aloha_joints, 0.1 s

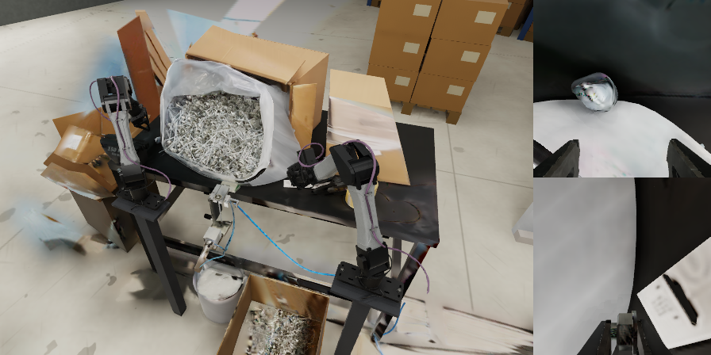R joints 47 122 66 16 -5 77, 350 -48 48, 46 62 -64, -24 -60 -76, 13. L joints 42 124 99 -61 20 -90, 361 698 93, 30 -20 -93, 73 67 9, 49. Camera -636 -385 977, 68 31 -67, 41 -91 0
[0.735, 2.156, 1.730, -1.057, 0.357, -1.577, 0.54, 0.825, 2.133, 1.156, 0.280, -0.081, 1.341, 0.15]

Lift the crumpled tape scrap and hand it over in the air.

[0.738, 2.175, 1.739, -1.133, 0.368, -1.603, 0.56, 0.825, 2.133, 1.156, 0.279, -0.081, 1.341, 0.00]
